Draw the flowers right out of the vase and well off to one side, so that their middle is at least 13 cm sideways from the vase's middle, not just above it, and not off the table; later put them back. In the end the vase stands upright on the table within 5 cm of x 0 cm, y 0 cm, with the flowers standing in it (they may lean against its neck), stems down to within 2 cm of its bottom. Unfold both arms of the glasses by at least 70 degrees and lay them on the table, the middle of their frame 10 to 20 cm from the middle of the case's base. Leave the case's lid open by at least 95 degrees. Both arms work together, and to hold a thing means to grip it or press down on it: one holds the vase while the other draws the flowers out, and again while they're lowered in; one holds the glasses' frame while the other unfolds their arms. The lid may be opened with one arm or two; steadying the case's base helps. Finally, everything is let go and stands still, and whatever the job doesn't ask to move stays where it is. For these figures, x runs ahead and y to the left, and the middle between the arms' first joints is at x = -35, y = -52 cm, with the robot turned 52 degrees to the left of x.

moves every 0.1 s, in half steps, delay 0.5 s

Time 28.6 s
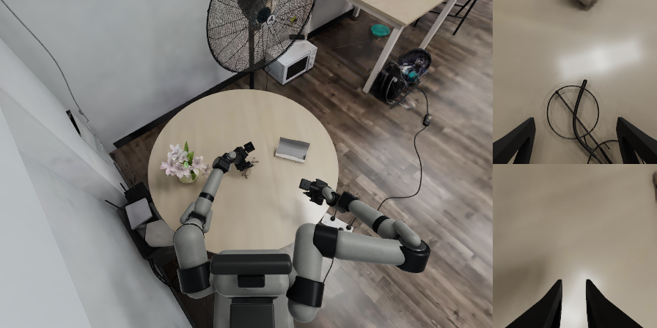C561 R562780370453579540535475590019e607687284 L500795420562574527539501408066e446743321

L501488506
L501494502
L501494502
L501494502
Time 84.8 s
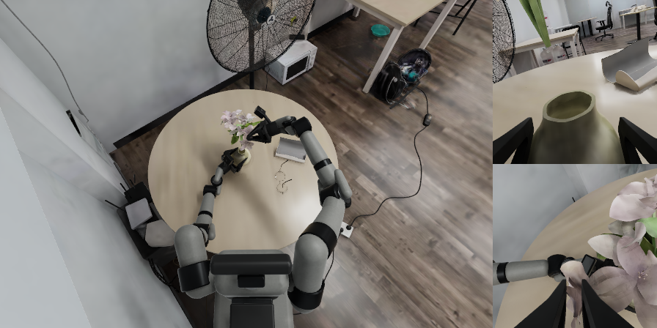C561 R498728410411544493514542590013e571705330 L490784425574495567566523428069e450754313

R551492497 L495512496
R553494496 L495512496
R561494493 L495512496
R564496496 L495512496
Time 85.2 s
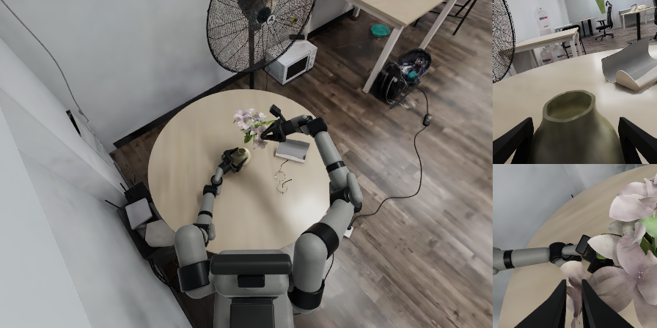C561 R513727409411544494515542589013e578703327 L490784425574495567566523428069e450754313

R560496501 L495512496
R531496498 L496512497
R524496498e506482494 L495512496
R526496497e506478494 L495512496
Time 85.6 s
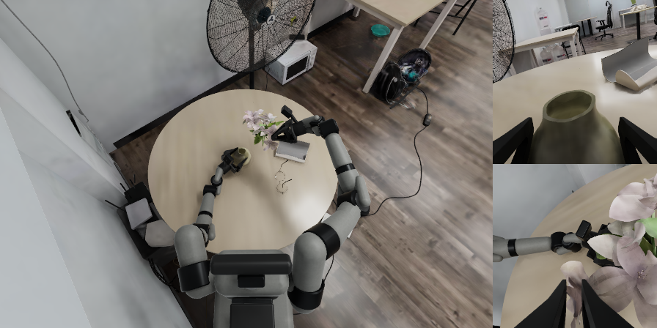C561 R523726407410544493514542590013e583702323 L490784425574495567566523428069e450754313

R529492498 L495512496
R523484501 L495512496
R514484501 L497512495
R514488501 L495512496
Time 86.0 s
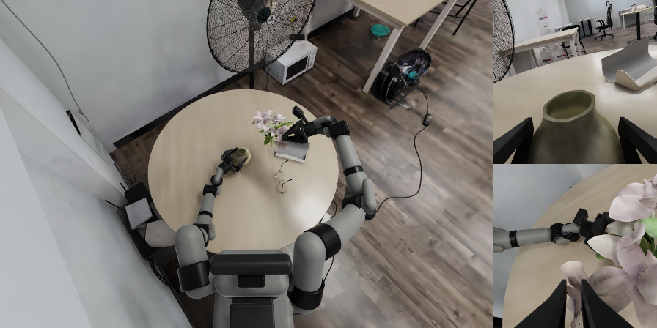C561 R533727407411544494515542590012e586700321 L490784425574495567566523428069e450754313

R514488501 L495512496
R514488501 L495514496
R514488501e501480497 L496512497
R515490503e499480498 L496512497
